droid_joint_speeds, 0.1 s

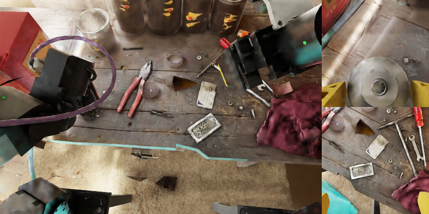R joints 28 79 91 -77 0 0, 259 -119 281, 37 20 -91, 48 -88 0, 84. L joints -21 61 37 -38 -32 -42, 253 257 121, 55 35 -76, 50 -87 -5, 57. Camera 54 3 547, 39 8 -92, 9 -100 -5

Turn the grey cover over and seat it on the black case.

[0.00, 0.00, 0.00, 0.00, 0.00, 0.00, 0.09, 0.01, -0.09, -0.19, 0.23, -0.02, 0.02, 0.49]
